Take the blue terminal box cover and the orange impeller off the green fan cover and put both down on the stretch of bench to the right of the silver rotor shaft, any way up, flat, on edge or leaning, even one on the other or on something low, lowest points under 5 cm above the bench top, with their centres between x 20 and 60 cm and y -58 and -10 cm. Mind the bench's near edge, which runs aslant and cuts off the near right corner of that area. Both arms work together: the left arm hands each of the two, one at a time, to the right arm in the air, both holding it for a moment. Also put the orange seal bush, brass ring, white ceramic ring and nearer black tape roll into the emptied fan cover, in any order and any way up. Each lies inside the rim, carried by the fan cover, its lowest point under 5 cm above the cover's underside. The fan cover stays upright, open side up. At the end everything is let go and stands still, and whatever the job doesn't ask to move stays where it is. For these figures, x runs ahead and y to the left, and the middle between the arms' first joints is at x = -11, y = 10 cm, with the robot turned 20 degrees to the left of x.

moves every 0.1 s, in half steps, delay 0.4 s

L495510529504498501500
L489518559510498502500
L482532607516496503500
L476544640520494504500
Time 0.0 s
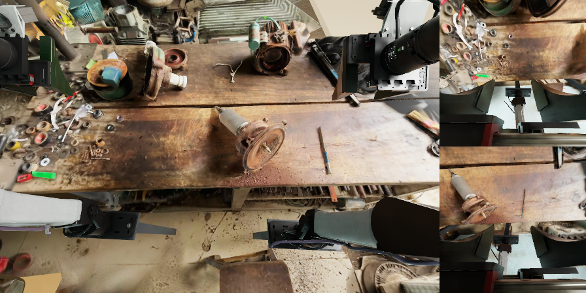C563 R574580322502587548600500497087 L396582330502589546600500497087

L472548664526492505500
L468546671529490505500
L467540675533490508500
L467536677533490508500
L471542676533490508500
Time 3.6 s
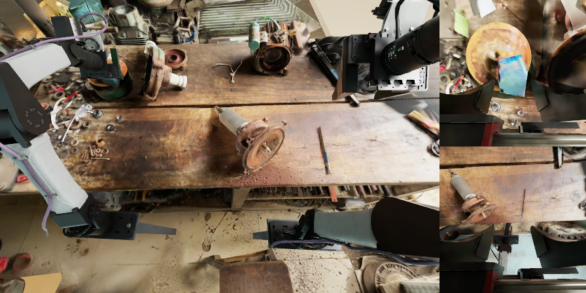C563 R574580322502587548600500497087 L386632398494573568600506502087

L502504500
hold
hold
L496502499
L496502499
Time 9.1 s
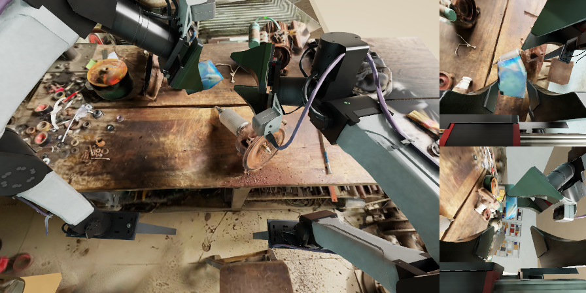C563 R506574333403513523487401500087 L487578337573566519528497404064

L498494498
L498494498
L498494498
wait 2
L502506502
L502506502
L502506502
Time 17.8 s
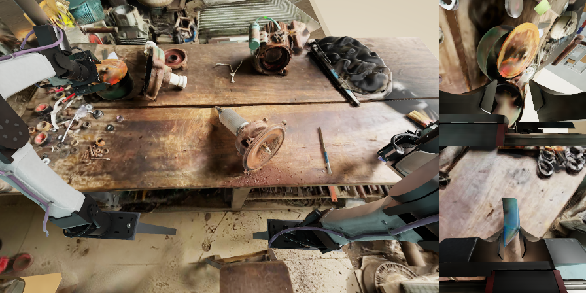C563 R646645315565557550561501421029 L384626391477575562475434570077

R509514496 L503504496
R507512495 L502502498
R504508499
R504500501
R504498503
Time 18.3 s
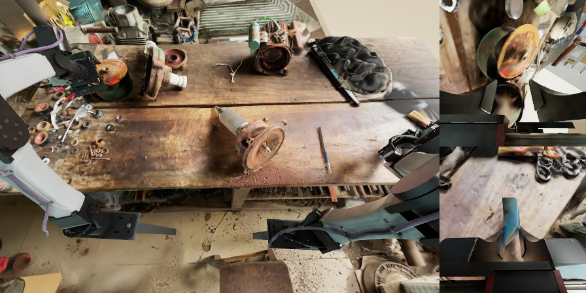C563 R647644315566554551561501421029 L384627391477575562475434570077

R504496503
R504496503
R504496503
R504496503
R504496503
R502496502
R502496502
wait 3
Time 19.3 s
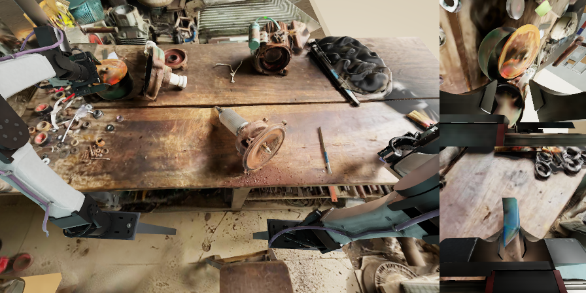C563 R648646315566555550560501420029 L384627391477575562475434571077

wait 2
R498500502500500500534 L502514498500500500471
R498502500500500500534 L502530498500500500471
R498500500500500500530 L500544498500500500482
L500552498
R485480491 L499550506
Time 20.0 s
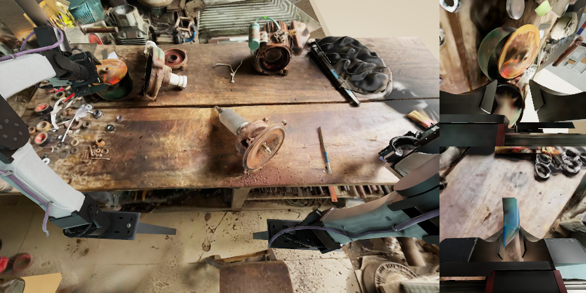C563 R648646315567555550560501420030 L384627391477575562475434571071

R473458481 L496546511
R454430471 L492536521
R440412462 L489528528
R429408466497500506500 L486522532
R420416471492500513500 L485520536
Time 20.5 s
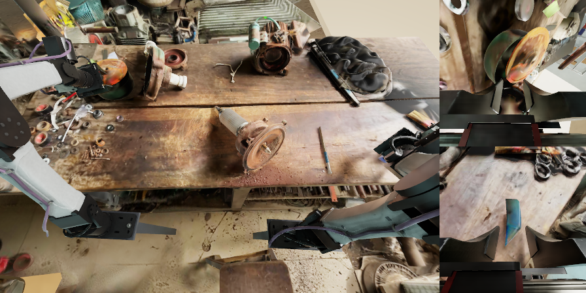C563 R648645315567555550560501420062 L384634390477575561475434571048

R424426482489500516500 L489512526
R430424491489500514500 L492508513
R443446487488502512500 L493500505506500503500
R453470481488504512500 L493494505515500507500
R466498477486506512500 L493490505524500511500
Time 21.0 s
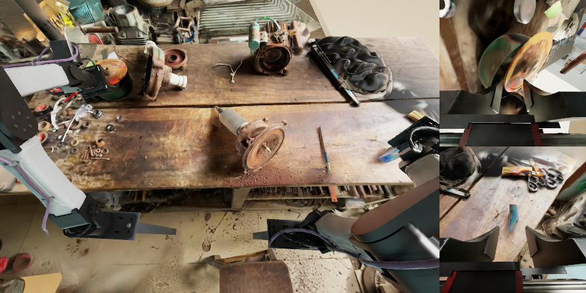C563 R641622312569548554560502420062 L382639395477574563474433570048

R475508479488506510500 L496484501528500513500
R483508485491504506500 L496480497532500516500
R486502487493504503500 L496476497536500517500
R490496490496504501500 L497474495539498519500
R490496490 L497472495541498520500
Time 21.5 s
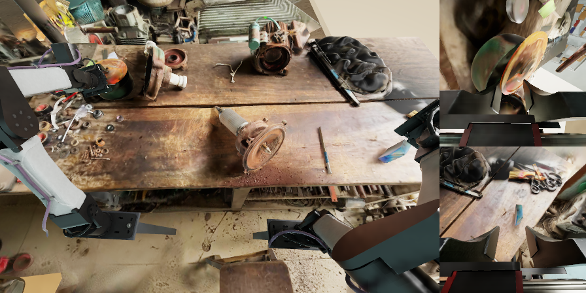C563 R635610312567551554562503421062 L382638397476568569476427564048

R491494492 L495472495541496522500
R495494495 L493472495541496522500
R498496498 L493474495539494521500
L493474495541494522500
L494476499537494519500
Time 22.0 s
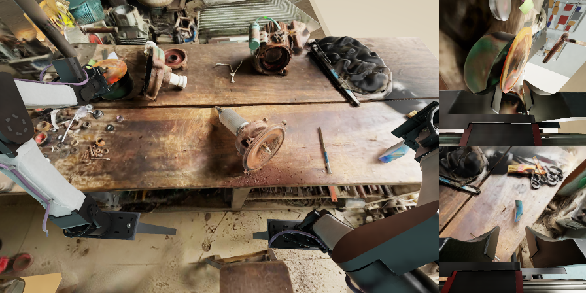C563 R633612311566555552560502420062 L382635397473548583482412544048

L494478501534494516500
L493482503522494512500
L496486501515494509500
L498490500509496506500
L498492500507496505500
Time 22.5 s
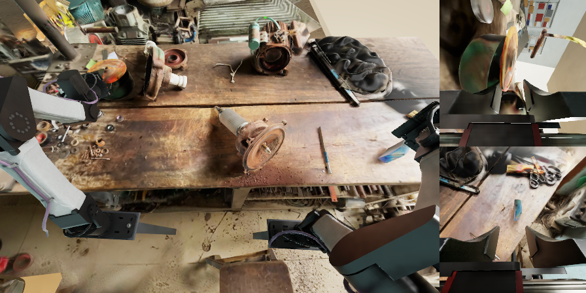C563 R633611310567555550560501420062 L381632396469526591491403524048

L498492500505496505500
L498492500505496505500
L498494500505496505500
L498494502504496503500
L500494502
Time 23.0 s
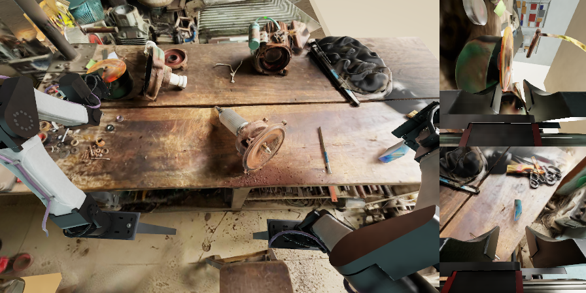C563 R633611310567555550560501420062 L381631396468520593493402518048

L500496502
L500496502
L502496502
L502496502
L502496502
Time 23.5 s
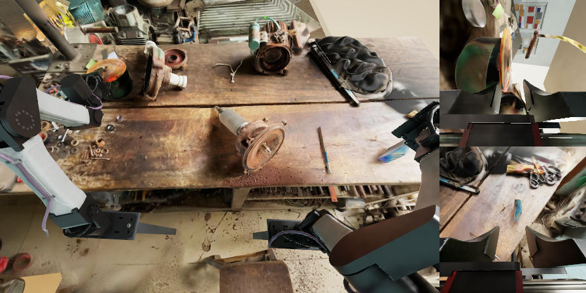C563 R633611310567555550560501420062 L381630396465518592494402517048

L502496502
L502496502
L502496502
R472482509508492510525 L502502500502502500460
R442466518519484520525 L502510500502502500460
R397442528530474534516 L502508500502502500467
R361428535540464546500 L502498500504502501492
R338426539544458557500 L502492498504502501494
R326434541545454565500 L502492498504502501494
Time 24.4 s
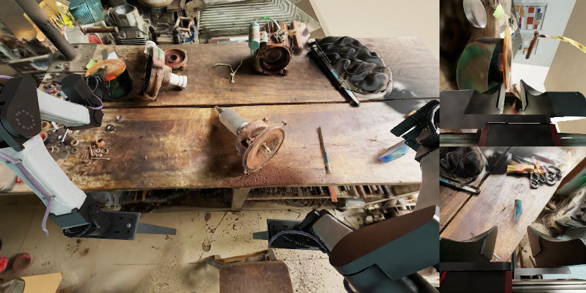C563 R632610311566555552560503420078 L381631396465518592494402517020

R318444539541452573500 L502466500515502505494
R316444537539450574500 L502442502525502509494
R311444530534444578500 L505392495527502507494
R310442524532440581500 L506342489527502507494
R306448513521432585500 L518294471528514505494
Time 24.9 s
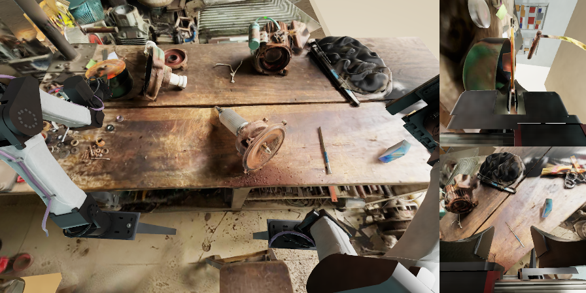C563 R612593318545548575570533437086 L381633396465519592495402518006

R304454506515424586500 L528248456530524504494
R302468494504414588500 L552228437535546500494
R304478484496406589500 L573232422537566499494
R321496477488406585500 L603280403533576498494
R338502474483408578500 L634330393525580498494
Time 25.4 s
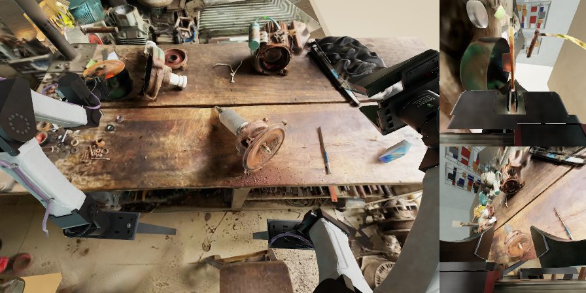C563 R579581325498536593563573473086 L381630394465520591497402521006

R368502476486422565500 L667380389519580497494
R390498480488436553500 L680406385517578497494
R401494488495454538500 L689414382519576497494
R401496498497464528500 L687408382523572496494
R417504507499480518500 L677400380527568497494
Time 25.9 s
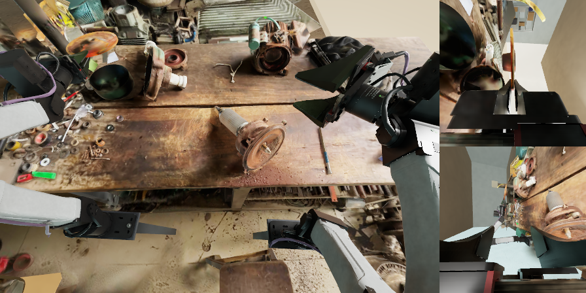C563 R539577324430516570522598499086 L394595380497512599499401512007

R437512519496494511500 L669398381529564495494
R472516521497506506500 L663402380530562493494
R492520521495508503500 L661408379528560493494
R505524519494510501500 L657414379524560490494
R505528515492508501500 L653416380522558490494
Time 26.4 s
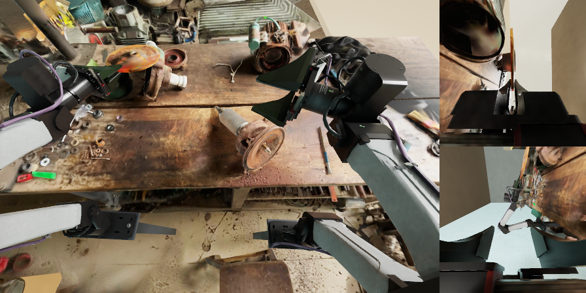C563 R518576321410502544502600499086 L424594363535515593501401516007

R504530513490506500500 L635416387523554488494
R504530513490506500500 L621416396523548486494
R502526511490504500500 L588412419523536484494
R503518507494502501500 L564408441523526484494
R502508502 L532408469522514482494
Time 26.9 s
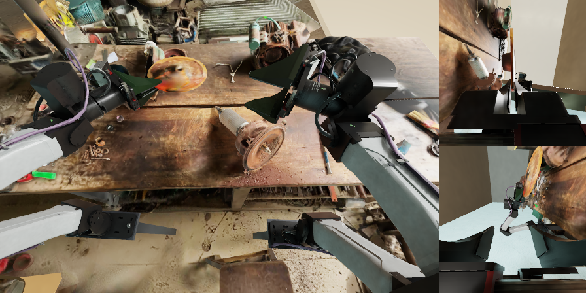C563 R514574322410499544500600502086 L461590341570513571506401512007

L513408486522506482494
L503408496522504482494
L501406496522502482494
L501406496522504482494
L501406496524504482494
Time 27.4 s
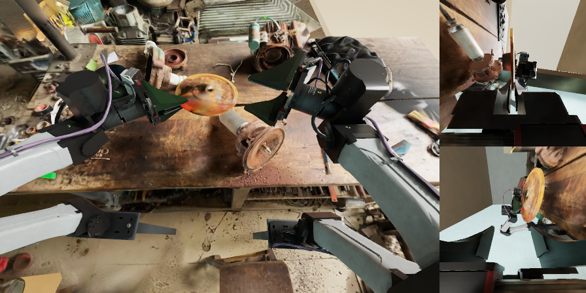C563 R514578324411501546499600497086 L477590328583513555509401511007

L501410494522504482494
L501424492519504483494
L500444490515504486494
L498462487512504492494
L498476489507502495494
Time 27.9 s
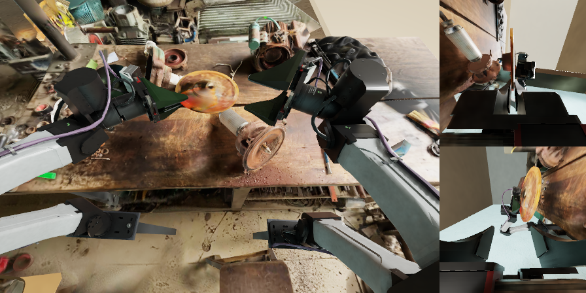C563 R514578324411500546499600498086 L478587329583511555507401509007

L497486493
L498494500
hold
L500506502
L500506502
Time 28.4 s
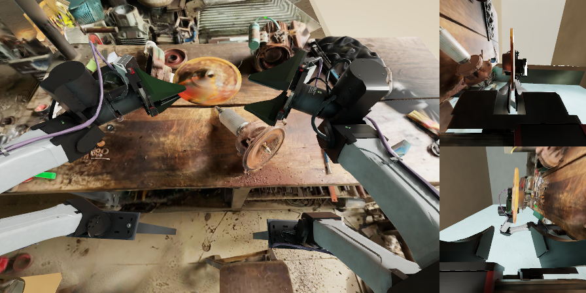C563 R514578324411500546499600498086 L478579328584502554501400502007

L499506504
L499506504
L499506504
L500506502
L499506504
L499506504
R482500509 L500506502
R462500517497500504500 L500506502
R447498525 L500506502
R442490530501504506500 L500506502
R451480532505508507500 L500506500
R457470533509508508500 L500506502
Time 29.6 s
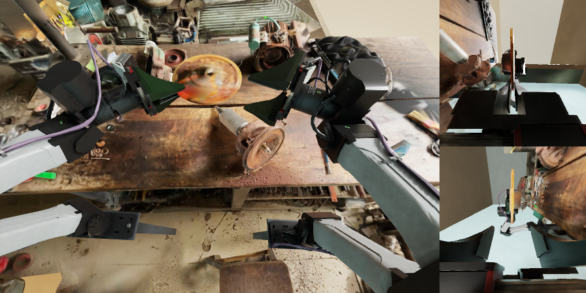C563 R513578324411501545499600497086 L478578328585501553500400501007

R474464528511508506500 L500506502
R488462522511508504500 L500506502
R497462514512508502500 L500504502
R498464510512506502500 L500504502
R497466508512504502500
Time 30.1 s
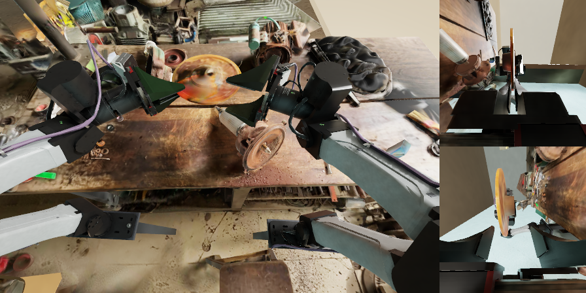C563 R502582327410502543497600490086 L478578328585501553500400501007

R497466506510502502500
R497470504510502502500
R498480502506500501500
R498492498
R500496498
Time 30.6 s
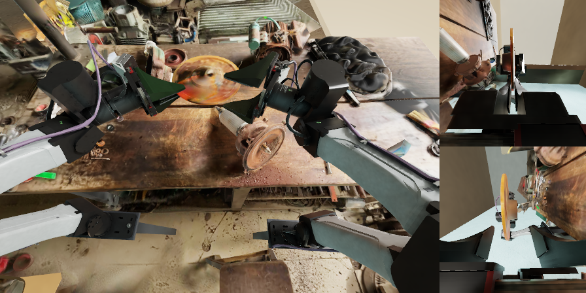C563 R502581329411501546497600491086 L478579328584501554501400502007

hold
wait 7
R500498498502500500460
R500498498502500500460
R500498498500500500460
R500500498500500500460
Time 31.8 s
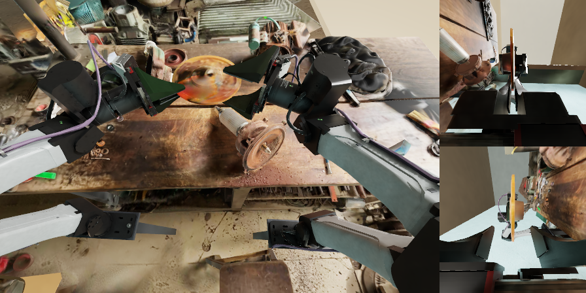C563 R501578330411499546496600495087 L478579328584501554501400502007

R500500498500500500460
R500500498500500500477
R500500498500500500495 L500506500
R500500498500500502495 L500506500
R500500500500500502495 L500506500
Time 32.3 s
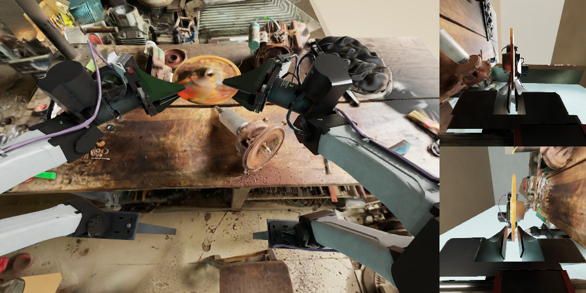C563 R501578330411498546496600496015 L478578328584501554500400502007

L500506500
L500504500
L500504500
L500504500
L500504498
L500504498
L500504500
L500504500
L500504500
L500504500
L500504500
L500504500
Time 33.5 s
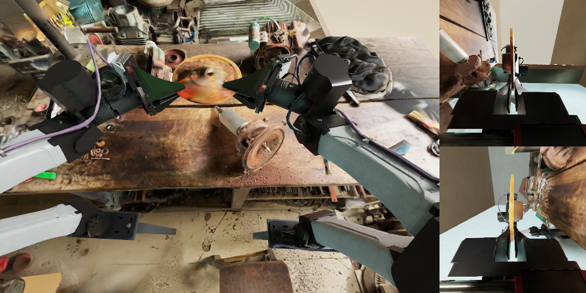C563 R501578330411498546496600496006 L478578328584501554500400501007

L500504500
L500504500500500500540
L500504500500500500540
L500510500496500501537
R500494500 L500524502489500506507
R500492500507500497495 L500528500488500508500
R500492500506500499495 L500528500488500508500
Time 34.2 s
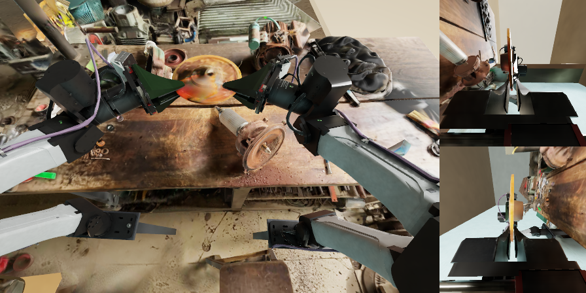C563 R501578329411498546495600495006 L478577328584499554500400500014

R500492500506500499495 L500528500489500506500
R500490500506500499495 L500522500491500504500
R500490500506500499495 L500516500493500503500
R500490500 L500512500
R500490500 L471506482
